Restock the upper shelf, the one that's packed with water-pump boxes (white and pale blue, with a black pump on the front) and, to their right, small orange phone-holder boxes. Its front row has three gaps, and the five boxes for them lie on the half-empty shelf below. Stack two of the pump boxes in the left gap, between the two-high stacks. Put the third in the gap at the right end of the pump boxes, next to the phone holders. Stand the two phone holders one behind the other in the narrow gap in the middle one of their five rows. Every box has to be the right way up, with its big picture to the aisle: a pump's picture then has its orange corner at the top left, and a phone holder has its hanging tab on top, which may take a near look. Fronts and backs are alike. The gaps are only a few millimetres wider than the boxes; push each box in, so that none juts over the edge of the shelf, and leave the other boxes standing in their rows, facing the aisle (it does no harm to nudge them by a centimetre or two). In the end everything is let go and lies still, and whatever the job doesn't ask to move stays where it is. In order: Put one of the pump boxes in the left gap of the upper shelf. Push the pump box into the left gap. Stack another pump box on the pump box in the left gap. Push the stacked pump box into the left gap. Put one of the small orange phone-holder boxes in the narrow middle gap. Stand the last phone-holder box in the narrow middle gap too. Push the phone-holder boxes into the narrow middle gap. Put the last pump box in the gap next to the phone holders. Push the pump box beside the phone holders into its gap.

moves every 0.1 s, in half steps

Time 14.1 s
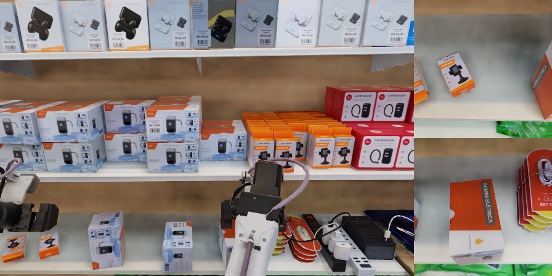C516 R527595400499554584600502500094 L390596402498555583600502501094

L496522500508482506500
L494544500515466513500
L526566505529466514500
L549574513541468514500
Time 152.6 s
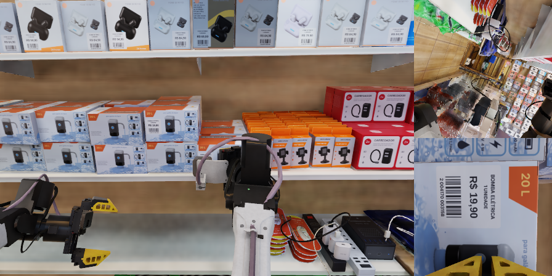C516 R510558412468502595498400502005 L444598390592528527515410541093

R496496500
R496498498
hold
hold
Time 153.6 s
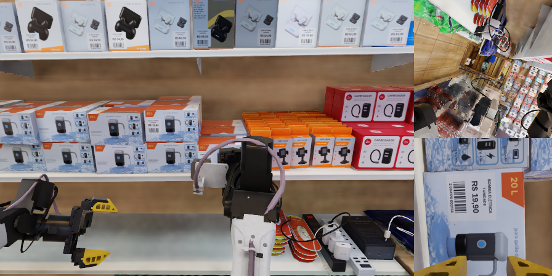C516 R509557403470501595505400503034 L444598390592528527515410541093

R544512468486534579540
R555520487481538601540
R564524491484542615539
R563518483489542623520
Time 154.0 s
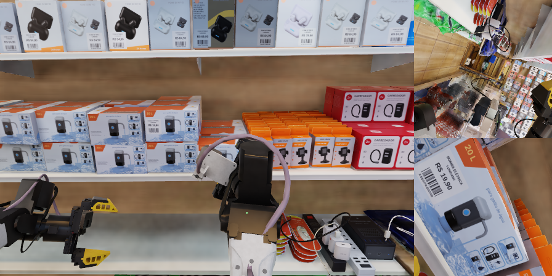C516 R515556398487496599547412503090 L444598390592528527515410541093

R561504479497542626506
R563492479501540626500
R561496481505540622500
R557492477510538616500
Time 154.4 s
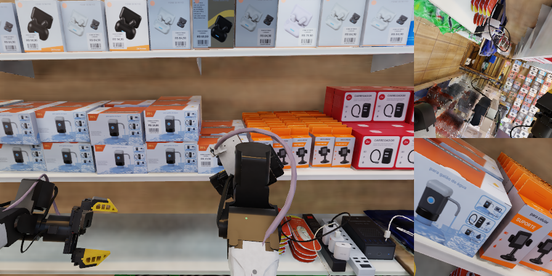C516 R521556395506497600584446494093 L444598390592528527515410541093

R547496477511534600500
R541498476511530586500
R529496478512522565500
R521496485511516550500
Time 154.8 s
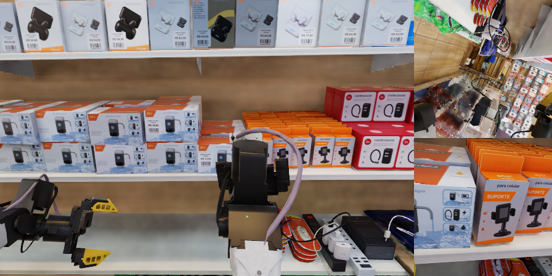C516 R526557393521500598597486480093 L444598390592528527515410541093

R513496489508510532500
R508496492505506518500
R506496494505504510500
R504498496502502508500
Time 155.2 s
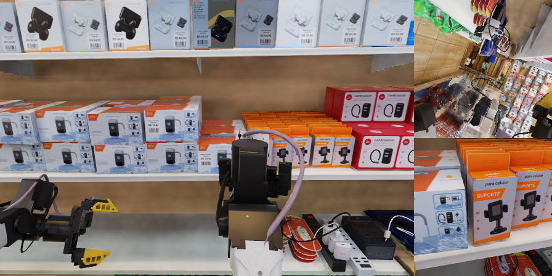C516 R528556392524500597597498476093 L444598390592528527515410541093

R502500496502502506500
hold
hold
hold
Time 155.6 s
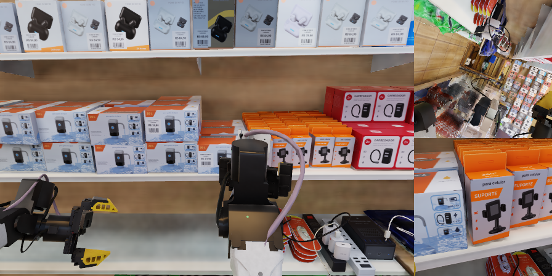C516 R528556391525500597597500475093 L444598390592528527515410541093

hold
hold
hold
hold
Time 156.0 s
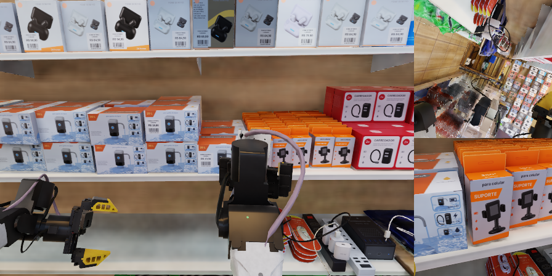C516 R528556391525500597597500475093 L444598390592528527515410541093

hold
hold
hold
hold
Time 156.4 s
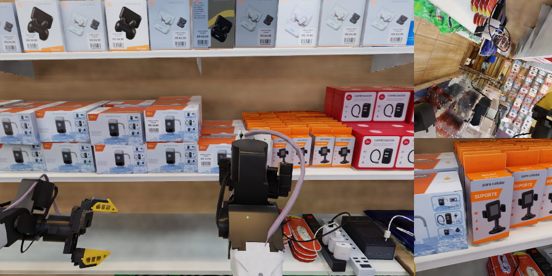C516 R528556391525500597597500475093 L444598390592528527515410541093

hold
hold
hold
hold
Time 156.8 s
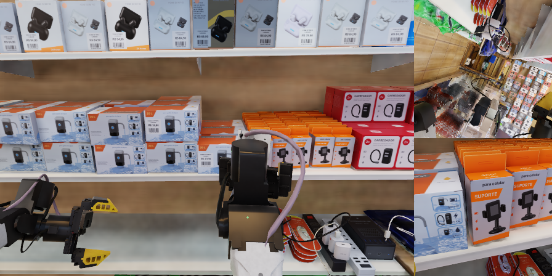C516 R528556391525500597597500475093 L444598390592528527515410541093

done
